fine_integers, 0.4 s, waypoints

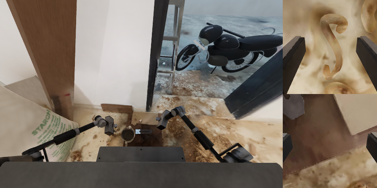R 506 -163 140, 12 23 -97, 91 -42 1, 60. L 484 260 39, 5 -25 -97, -98 -20 0, 40. Base. Camera 145 1 1020, 63 0 -77, 0 -100 0
50568,-16253,13986,-25200,-16077,-3432,6004,48422,26036,3945,22961,-18733,2993,4006,0,0,0

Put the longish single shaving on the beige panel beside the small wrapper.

50571,-16252,13989,-25192,-16094,-3436,5990,48725,26981,2800,22963,-18746,2918,3780,0,0,-1
